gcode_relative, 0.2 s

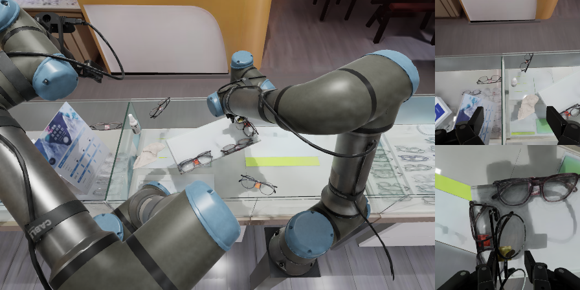R 536 -126 61, 0 -1 -100, -36 93 -1, 44. L 380 343 420, 49 -1 -87, -2 -100 0, 88. Camera -196 -28 916, 57 -1 -82, -2 -100 0

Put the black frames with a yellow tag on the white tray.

T1 G91 G1 X-2.8 Y8.8 Z-0.3 A0.2 B0.0 C1.7 S3.6
